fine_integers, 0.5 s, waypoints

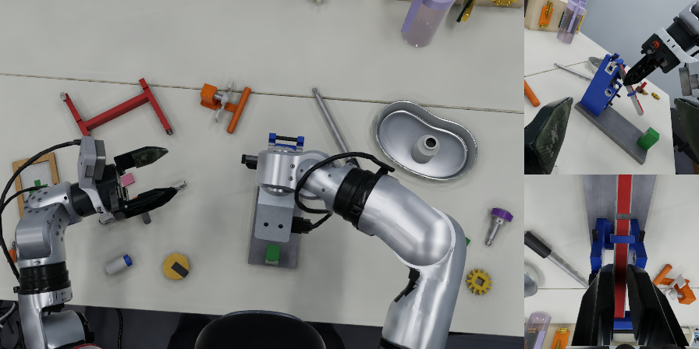R 312 -16 111, 23 -3 -97, 9 100 -1, 10. L 299 151 153, 38 -92 1, -81 -33 49, 82. Camera 68 2 925, 29 1 -96, 5 -100 0
31183,-1571,11093,1234,29062,-307,1012,29898,15068,15316,15829,-5500,11243,8180

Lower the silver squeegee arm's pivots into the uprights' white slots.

31013,-1656,9891,1117,29155,-363,0,29880,15093,15322,15819,-5492,11236,8180
